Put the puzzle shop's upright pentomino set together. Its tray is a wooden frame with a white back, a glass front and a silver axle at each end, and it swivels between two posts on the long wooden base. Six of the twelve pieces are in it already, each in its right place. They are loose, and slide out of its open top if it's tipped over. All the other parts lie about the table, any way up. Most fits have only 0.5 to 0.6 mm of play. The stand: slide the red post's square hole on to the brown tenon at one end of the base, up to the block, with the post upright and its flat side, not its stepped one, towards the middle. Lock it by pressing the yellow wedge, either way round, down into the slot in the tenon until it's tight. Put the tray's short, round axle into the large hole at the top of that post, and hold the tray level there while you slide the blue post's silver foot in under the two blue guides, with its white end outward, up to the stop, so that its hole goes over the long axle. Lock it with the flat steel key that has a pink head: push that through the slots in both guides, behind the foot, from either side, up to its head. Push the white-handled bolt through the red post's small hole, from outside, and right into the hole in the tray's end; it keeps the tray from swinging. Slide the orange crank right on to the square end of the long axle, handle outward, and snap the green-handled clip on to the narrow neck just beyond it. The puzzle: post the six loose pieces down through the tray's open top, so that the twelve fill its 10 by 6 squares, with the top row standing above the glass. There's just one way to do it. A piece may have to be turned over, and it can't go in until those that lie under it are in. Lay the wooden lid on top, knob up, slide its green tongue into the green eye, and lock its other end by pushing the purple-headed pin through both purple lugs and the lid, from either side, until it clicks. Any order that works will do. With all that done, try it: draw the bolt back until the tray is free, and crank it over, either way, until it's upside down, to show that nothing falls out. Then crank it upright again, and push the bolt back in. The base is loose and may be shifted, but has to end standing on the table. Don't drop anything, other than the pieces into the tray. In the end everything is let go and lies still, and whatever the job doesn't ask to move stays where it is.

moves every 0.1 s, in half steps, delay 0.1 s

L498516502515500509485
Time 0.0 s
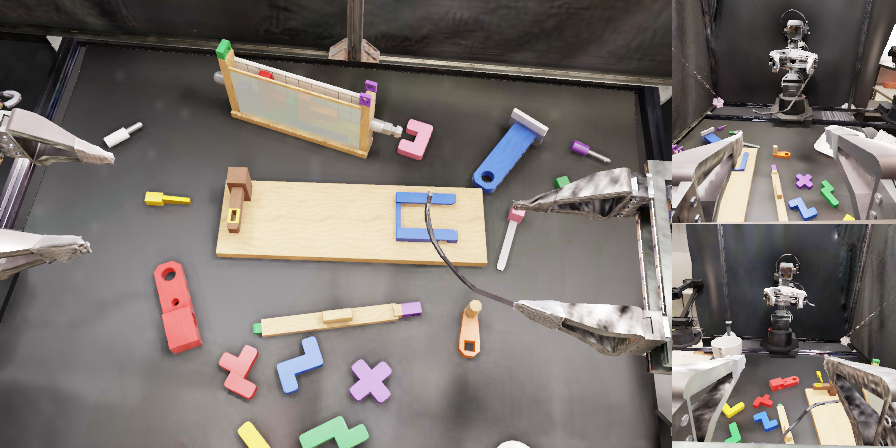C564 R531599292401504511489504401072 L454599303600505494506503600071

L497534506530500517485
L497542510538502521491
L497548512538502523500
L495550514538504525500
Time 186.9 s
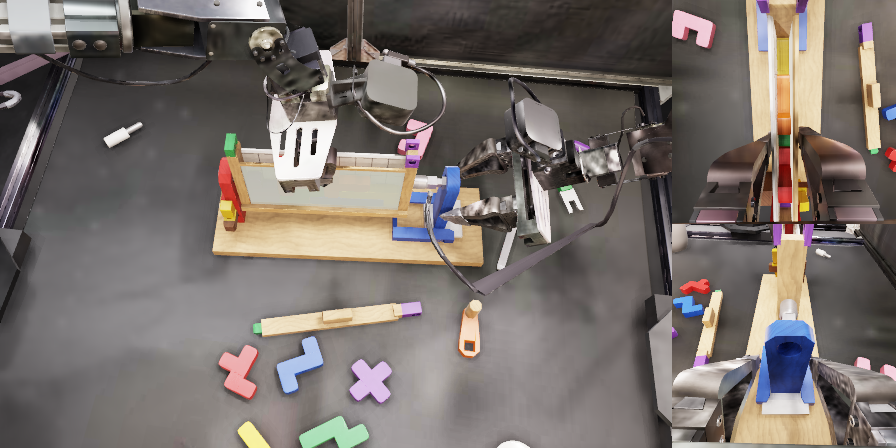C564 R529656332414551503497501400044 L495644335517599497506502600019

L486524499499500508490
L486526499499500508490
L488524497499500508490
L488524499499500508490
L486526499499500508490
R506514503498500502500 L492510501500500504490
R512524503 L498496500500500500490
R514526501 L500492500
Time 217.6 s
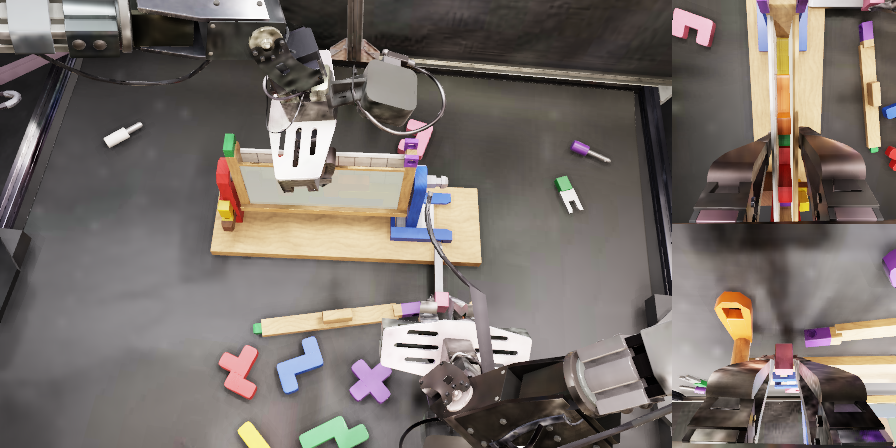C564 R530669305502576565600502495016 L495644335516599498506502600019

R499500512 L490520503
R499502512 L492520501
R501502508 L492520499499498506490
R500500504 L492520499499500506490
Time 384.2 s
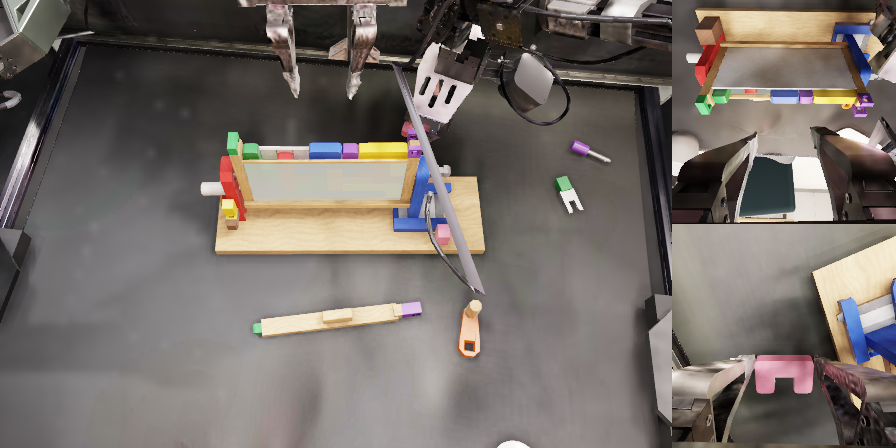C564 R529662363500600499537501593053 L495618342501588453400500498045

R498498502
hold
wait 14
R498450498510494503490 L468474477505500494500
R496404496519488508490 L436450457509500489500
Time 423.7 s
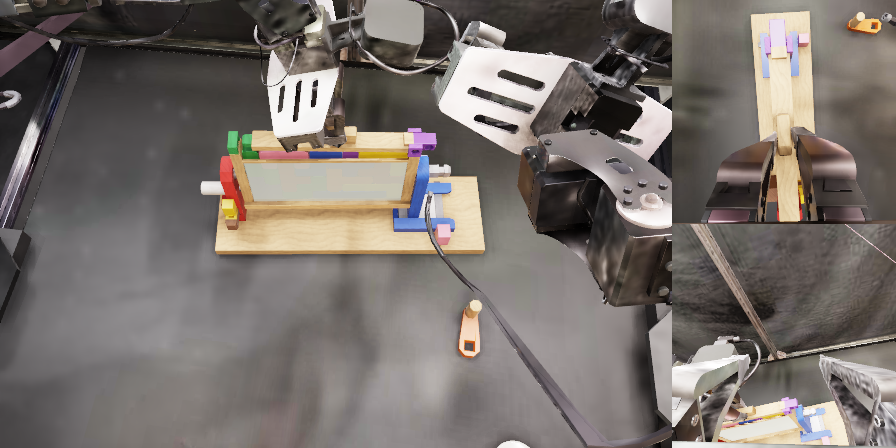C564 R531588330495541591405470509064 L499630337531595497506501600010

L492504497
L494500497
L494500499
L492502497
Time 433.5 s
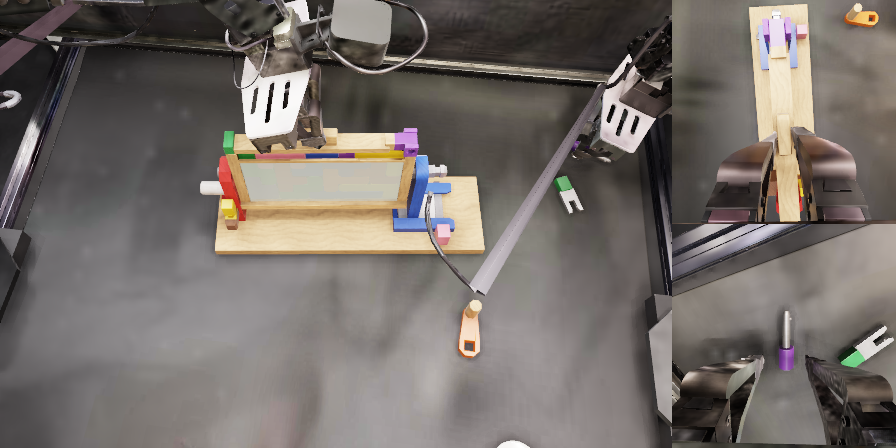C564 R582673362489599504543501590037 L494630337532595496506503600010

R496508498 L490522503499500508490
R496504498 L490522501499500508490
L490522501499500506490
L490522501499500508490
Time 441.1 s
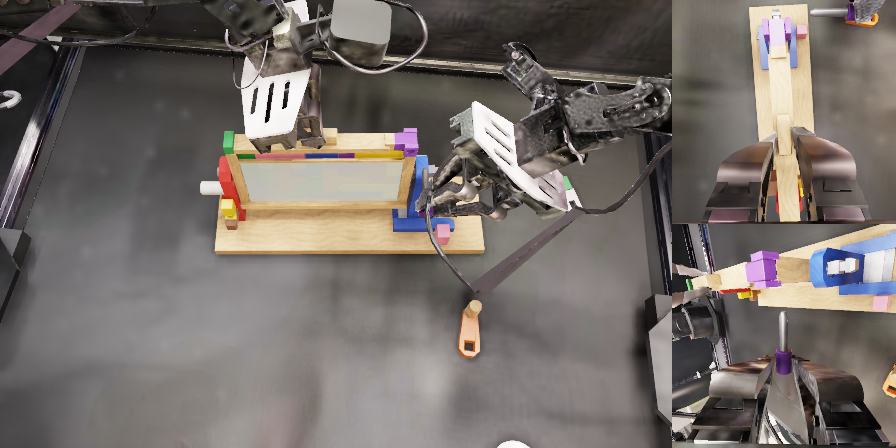C564 R519633318430572498428431506013 L494630337532595496506503600010

R489504513502494502490 L490524501499500508490
R493506509 L490524501499500508490
R495504506 L492524501499500508490
R497506506 L492524501499500508490
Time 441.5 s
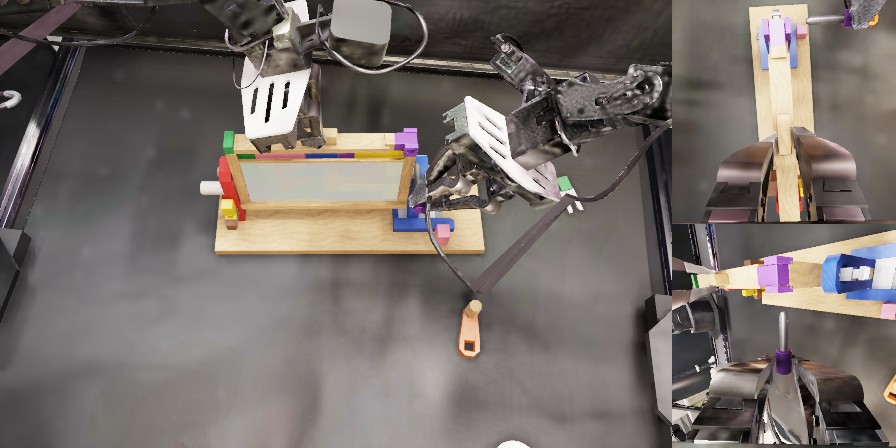C564 R518633319430571497429430504013 L494630337532595496506503600010

R497504506 L492522501499500506490
R498504504 L492522501499500506490
R498502504 L490524503499500508490
L490524501499500508490
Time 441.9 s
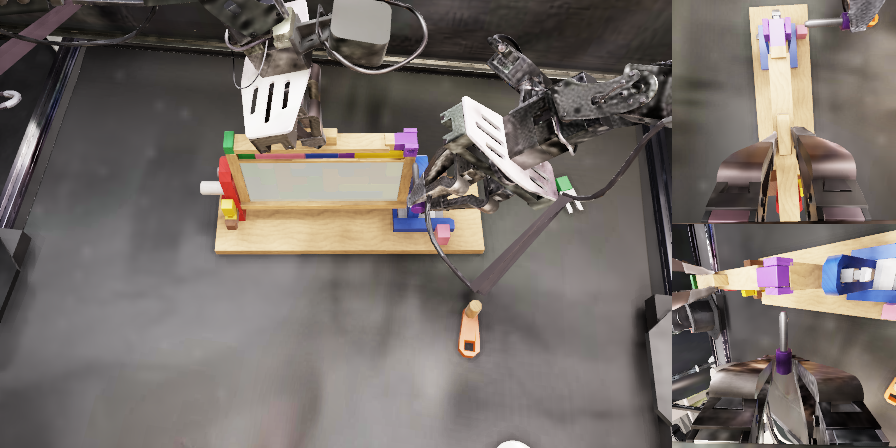C564 R518633319430571497429430503013 L494630337532595496506503600010

L490524501499500508490
L492524501499500508490
L492524501499500508490
L490522501499500508490
R498500504502502500490 L490522501499500508490
R495498512504506500490 L490522501499500508490
R493500517502508500490 L492522501499500506490
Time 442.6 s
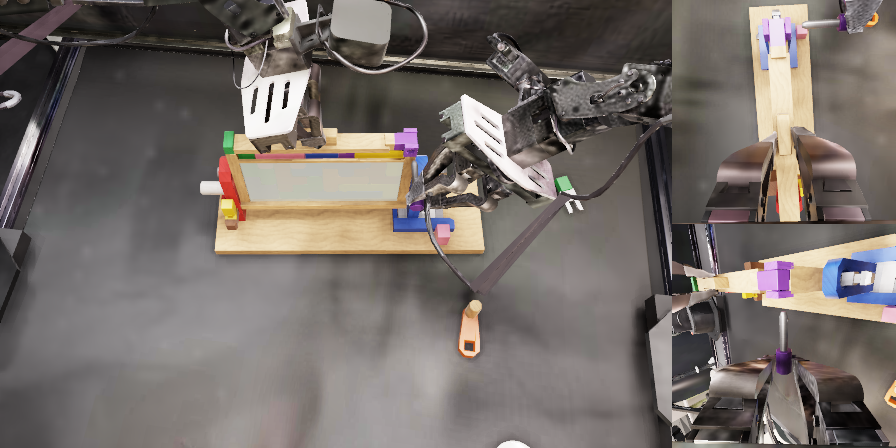C564 R518633320430571498429430504013 L494630337532595496506503600010

R497500508 L492524501499500508490
L492524501499500508490
L492522501499500506490
L490522501499500508490
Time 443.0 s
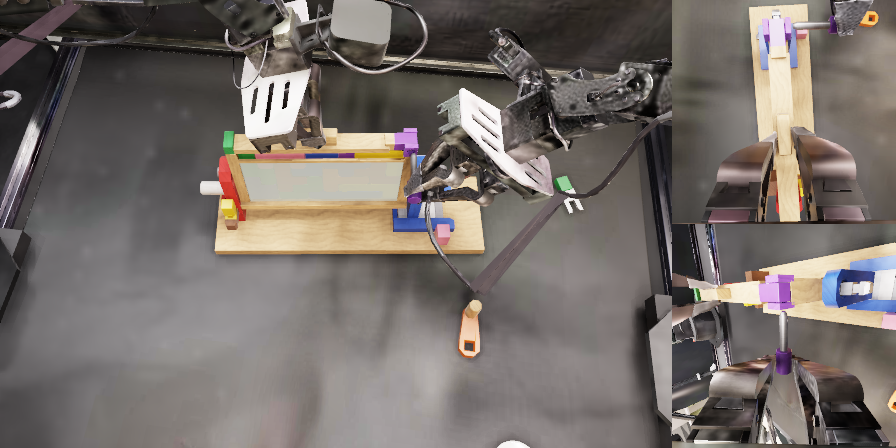C564 R517633322430571501429430505013 L494630337532595496506503600010

L490524503499500508490
L492522501499500506490
L492524501499500508490
L490524501499500508490
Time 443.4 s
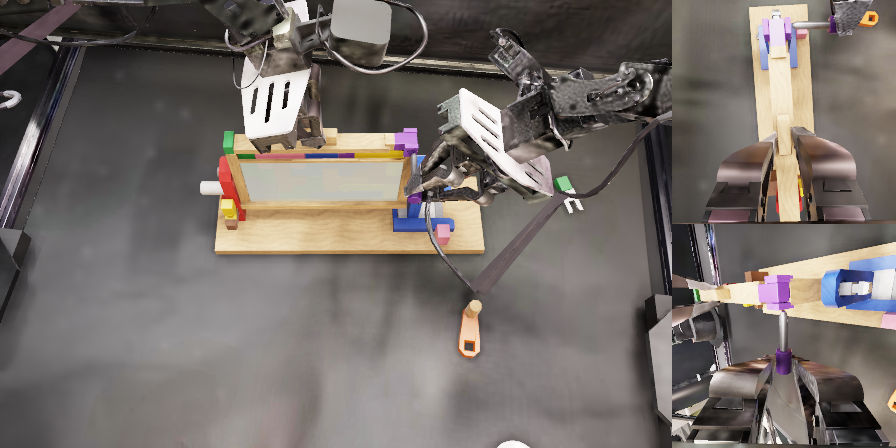C564 R517634322430571501429430505013 L494630337532595496506503600010

L492522501499500506490
L492522501499500506490
R498500500502498500490 L490522501499500508490
R498500502502496500490 L492524501499500508490
L490522501499500508490
L490522501499500508490
L492522501499500506490
L492522501499500506490
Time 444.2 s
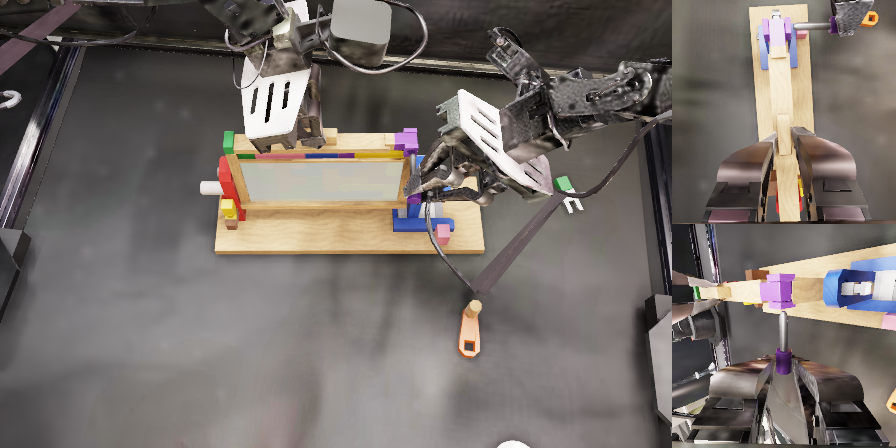C564 R517633322430571500429430504013 L494630337532595496506503600010

L492522501499500506490
L490524501499500508490
L490522501499500508490
L490524503499500508490
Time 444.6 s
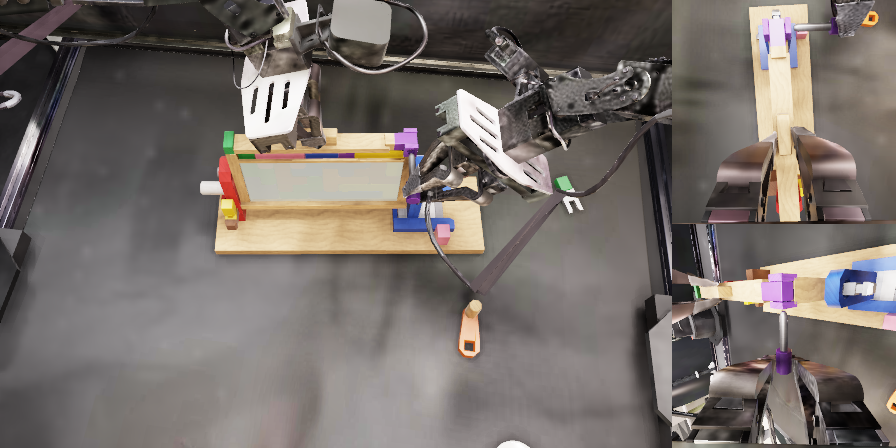C564 R517633322430571500429430503013 L494630337532595496506503600010

L492524501499500508490
R500502504502498500490 L490524501499500508490
R501502508 L492524501499500508490
R501500512 L492524501499500508490
R501498512 L490524503499500508490
R501498512 L490522501499500508490
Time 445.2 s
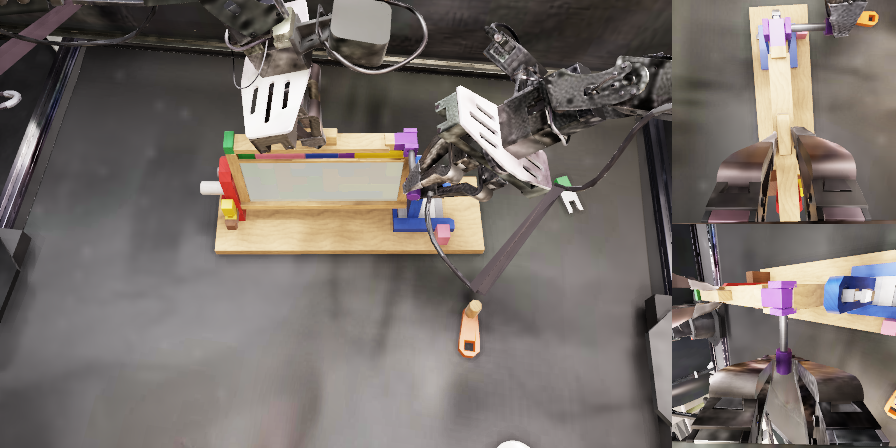C564 R517634324430571500429430502013 L494630337532595496506503600010

R501500510 L492524501499500508490
R501498510 L490524503499500508490
R503500506 L490524501499500508490
R502500504 L490522501499500508490
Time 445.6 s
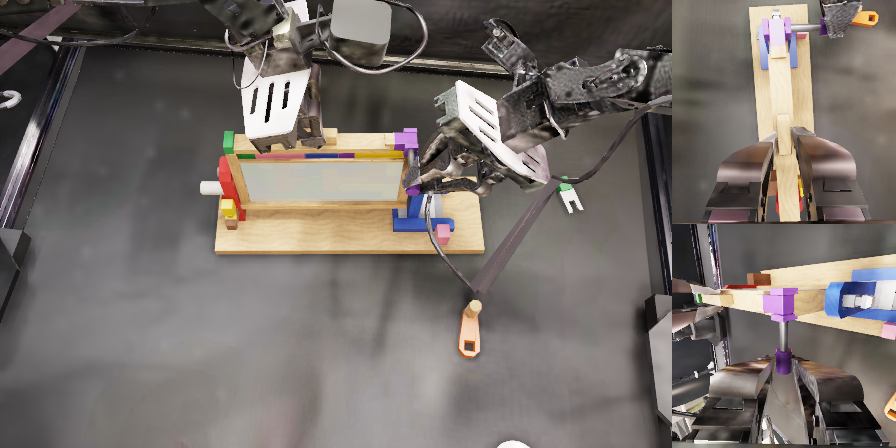C564 R517633324430571499429430502013 L494630337532595496506503600010

R502498504 L492524501499500508490
R503500506 L492522501499500506490
L492522501499500506490
L490524501499500508490
L490524501499500508490
L492522501499500506490
R503500506 L490524495499502508490
R501498508 L489528489497502508490
R503498514500504500490 L489528487497502508490
R504500518 L491530485497502508490
R504500520 L491528485497502508490
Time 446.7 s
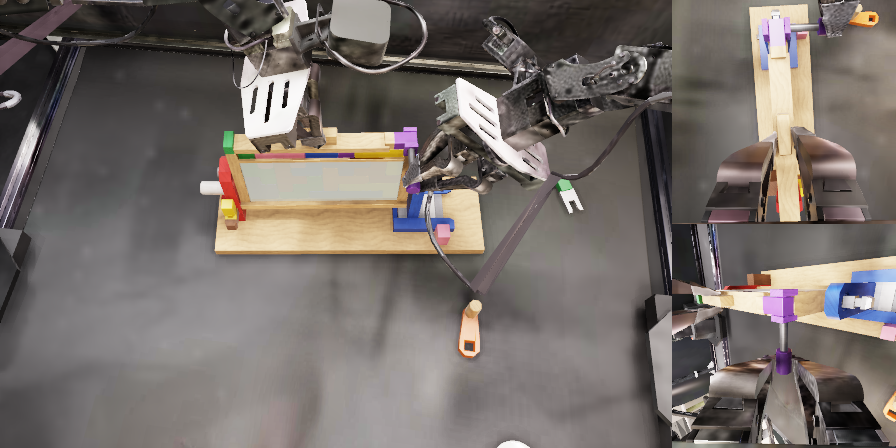C564 R517633325430571499429430502013 L494630337532595496506503600010

R502498524 L492528483497504508490
R502500526 L490530483497504510490
R502498526 L490530483497504510490
R504500524 L490528483497504508490
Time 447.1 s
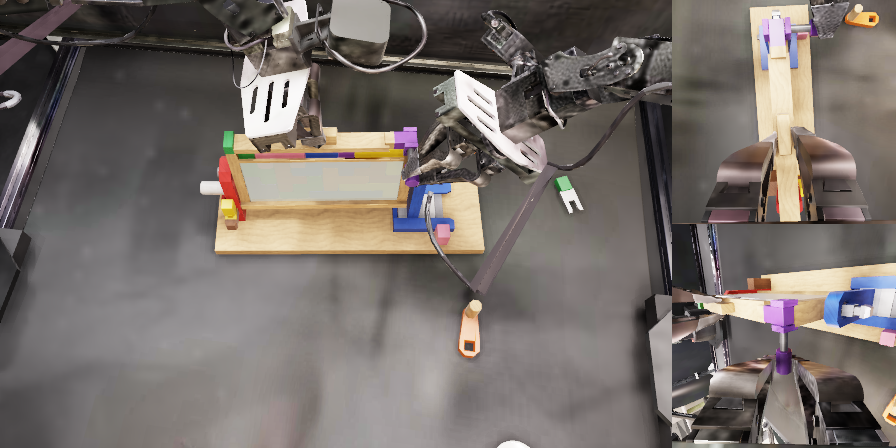C564 R517633327430571499429430502013 L494630338532595496506503600010

R504500524 L490530481497504510490
R504500526 L490530483497504510490
R502498528 L490528483497504508490
R505500532502506500490 L492528475497504510490
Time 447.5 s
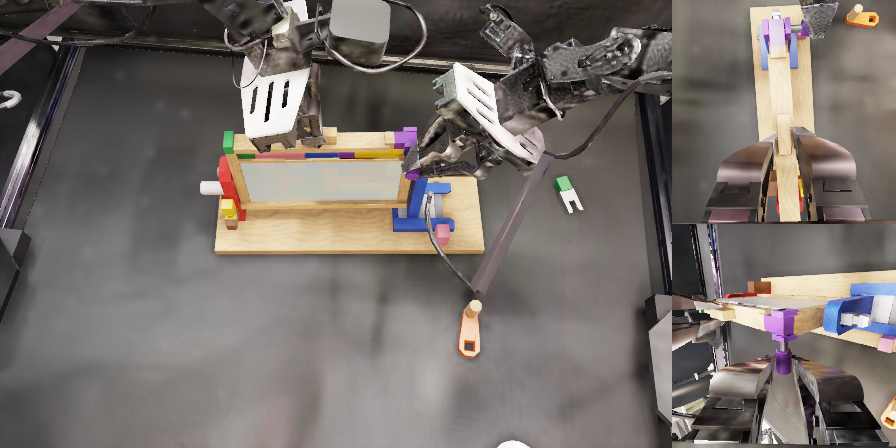C564 R517633329430571499429430502013 L494630338532595496506503600010

R507498532502508502490 L493528468495506510490
R507498532502508502490 L495528466495506508490
R507496536502510502490 L497528460495508508490
R509498537502510500490 L496530456495508510490
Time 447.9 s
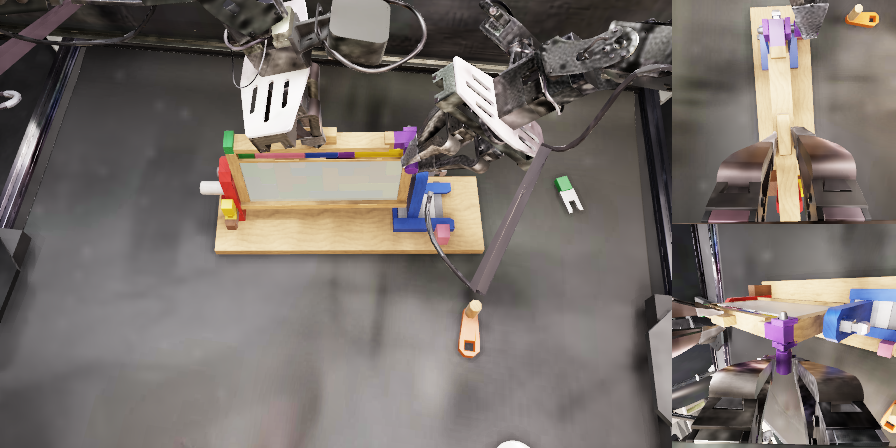C564 R517633331430571499429430502013 L494630338532595496506503600010

R510496541504512502490 L498528450495510510490
R509496539502512502490 L498528450495510510490
R511498537502512502490 L496528450495510510490
R511496537502510502490 L498530450495510510490
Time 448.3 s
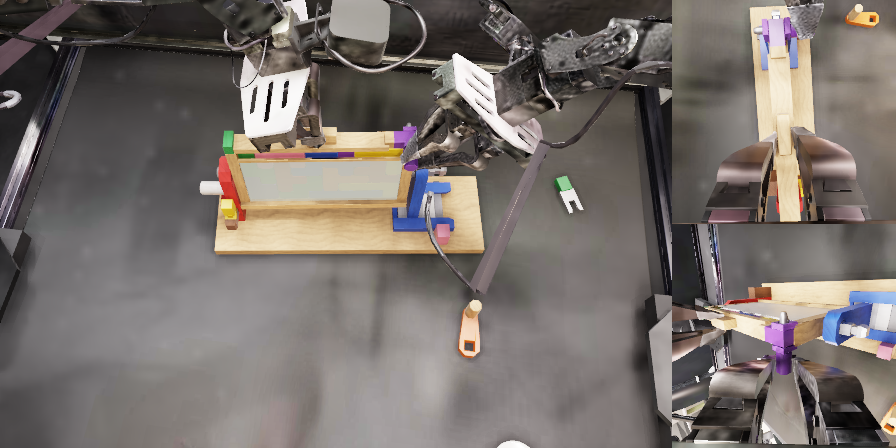C564 R517633332430571499429430502013 L494630338532595496506503600010

R511498535502510500490 L498528450495510508490
R511498533502510500490 L498528450495510508490
R511496535504512502490 L498530450495510508490
R511498533504510502490 L498528450495510508490
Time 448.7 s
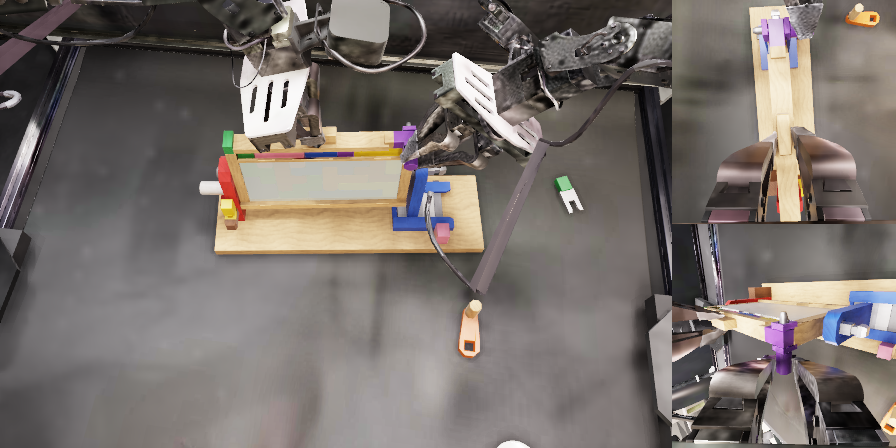C564 R517633332430571499429430502013 L494630338532595496506502600010

R511496535502512502490 L498530450495510510490
R511498535504512500490 L498528450495510508490
R511498535502512500490 L498528452495510508490
R511496533502510502490 L500526450495510508490
R506498518502506500514 L498514476498504504514
R500500500500500500512 L498502498500500500511
R500500500500500500509 L498502498500500500508
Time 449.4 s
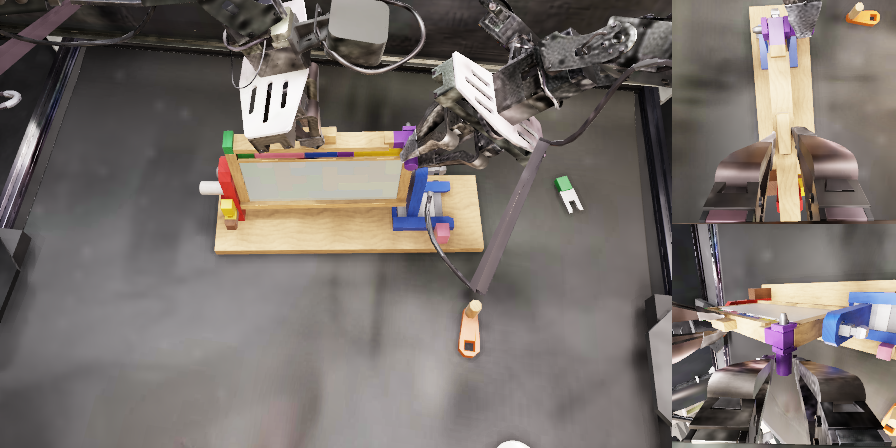C564 R517633333430571500429430502019 L493631337531595496506503600016

R495500490 L506496499
R495500490 L506496495
R513480491 L498470496
R533464487 L488444497
R541442488 L488420499
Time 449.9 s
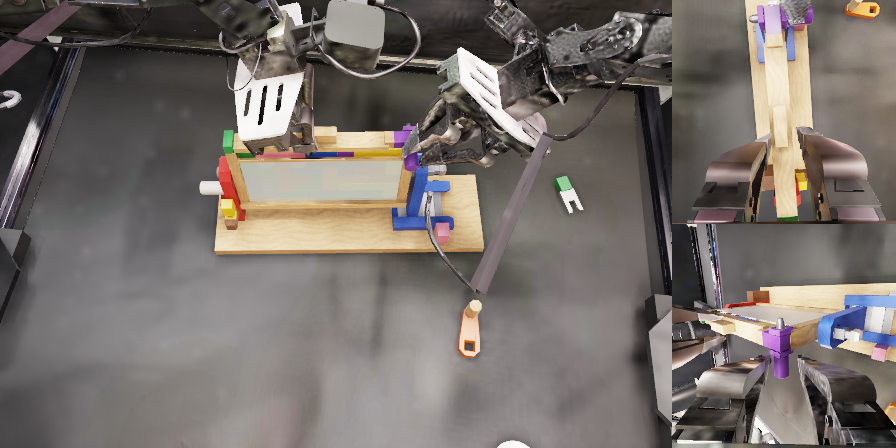C564 R519632333430572500428430502024 L491630337529595495506503600020

R539436485 L494408501
R523458484 L502434498
R507478485 L508460497
R499492488 L512478497
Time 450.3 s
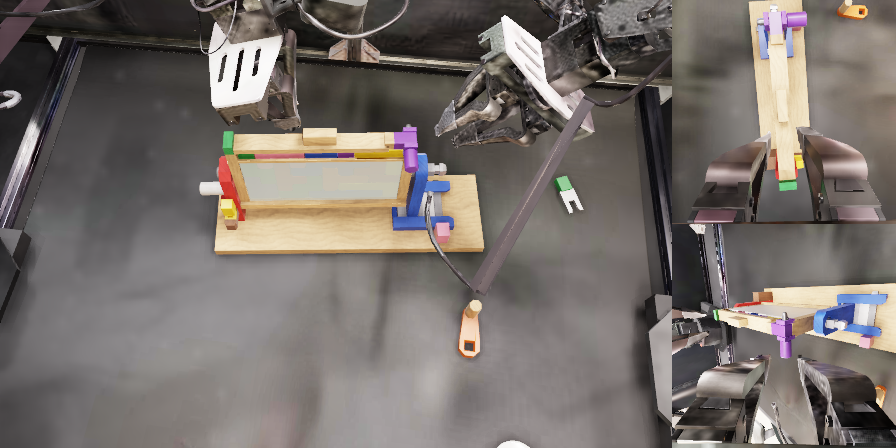C564 R526624333430572501428430503024 L488620337529596495506503600020

R493492489 L512484497
R493492489 L510486497
R493494491 L508492497
R495498490 L506496497
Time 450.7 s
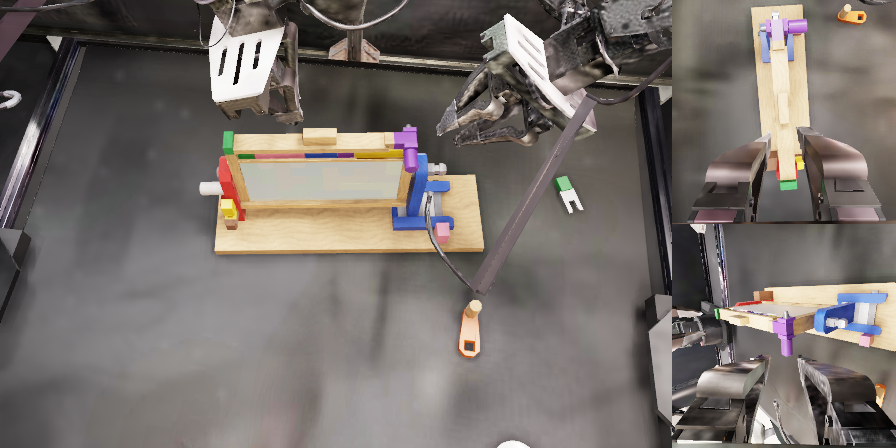C564 R526623333430572501429430503024 L489618338531595495506503600020

R495498492 L504498498
R498498496
hold
hold
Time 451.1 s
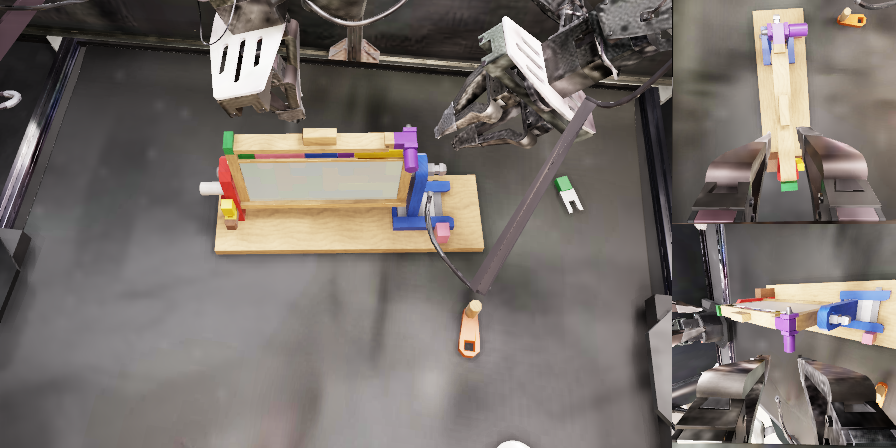C564 R525623332430571500429430502024 L489617338531595496506503600020

hold
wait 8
R506520479503502486523
R514540455504506474523
R512538459506502477513
